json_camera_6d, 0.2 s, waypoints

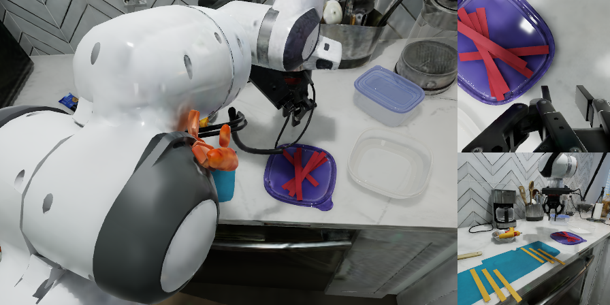R 152 -87 779, 11 61 79, -48 -66 58, 33. Camera 702, -12 -57 -81
{"arm": {"position": [0.152, -0.087, 0.779], "rotation": [-0.867, 0.446, -0.221, -0.485, -0.656, 0.579], "gripper": 0.033}}

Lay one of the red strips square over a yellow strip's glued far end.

{"arm": {"position": [0.153, -0.022, 0.745], "rotation": [-0.574, 0.694, -0.435, -0.800, -0.360, 0.481], "gripper": 0.032}}
